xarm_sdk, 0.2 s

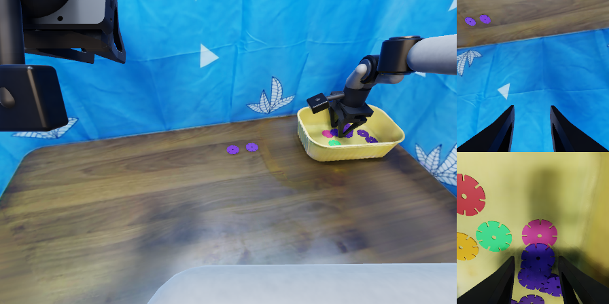R 547 -255 24, -1 0 -100, 100 10 -1, 41. L 321 196 325, 60 0 -80, 0 100 0, 33. Base. Camera 65 59 429, 70 -1 -72, -1 -100 0
right.set_servo_cartesian([546.5, -254.8, 23.6, -179.7, 0.0, 95.6])
right.set_gripper_position(390)
left.set_servo_cartesian([321.3, 196.0, 324.9, -179.8, 36.9, -179.9])
left.set_gripper_position(314)
base.move(0.0, 0.0, 0.0)

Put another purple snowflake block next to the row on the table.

right.set_servo_cartesian([546.9, -254.8, 20.7, -179.7, 0.0, 95.6])
right.set_gripper_position(397)
left.set_servo_cartesian([321.3, 196.0, 324.8, -179.9, 36.8, -180.1])
left.set_gripper_position(326)
